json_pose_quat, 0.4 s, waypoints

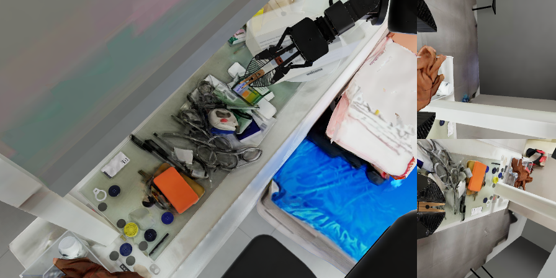R 373 -326 174, 38 81 -45, 90 -21 39, 13. L 271 232 172, 96 -12 -25, -12 -99 1, 105. Camera 180 36 773, 26 -31 -91, -76 -65 0
{"right": {"position": [0.373, -0.326, 0.174], "rotation": [0.176, -0.599, -0.605, -0.495], "gripper": 0.013}, "left": {"position": [0.271, 0.232, 0.172], "rotation": [0.040, 0.790, -0.048, 0.610], "gripper": 0.105}}

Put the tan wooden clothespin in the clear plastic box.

{"right": {"position": [0.374, -0.446, 0.178], "rotation": [0.141, -0.686, -0.576, -0.422], "gripper": 0.000}}
